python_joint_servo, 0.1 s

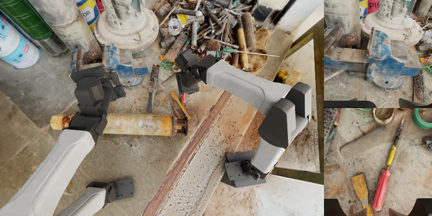R joints 30 119 97 -51 7 25, 378 -89 68, 32 5 -95, 7 -100 -2, 38. L joints -13 79 49 4 -12 -12, 404 238 168, 90 0 -43, 5 -99 10, 74. Camera 98 70 663, 35 -5 -94, -14 -99 0
right.servo_j([0.524, 2.080, 1.701, -0.882, 0.121, 0.440])
right.gripper.move(0.038)
left.servo_j([-0.226, 1.374, 0.852, 0.066, -0.203, -0.213])
left.gripper.move(0.074)

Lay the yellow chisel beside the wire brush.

right.servo_j([0.561, 1.970, 1.587, -0.827, 0.065, 0.282])
